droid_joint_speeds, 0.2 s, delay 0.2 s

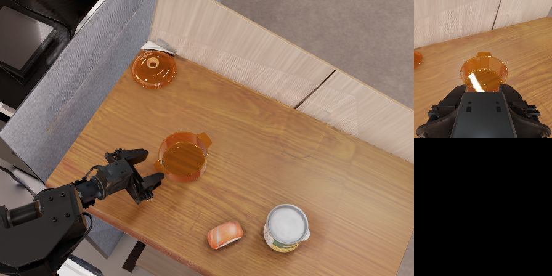R joints 50 13 52 -94 61 154, 267 100 66, 82 -39 -42, -43 -91 0, 40. Camera 30 -145 870, 37 21 -90, 49 -87 0

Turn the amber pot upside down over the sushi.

[-0.11, 0.14, -0.06, -0.07, -0.08, 0.05, 0.24]
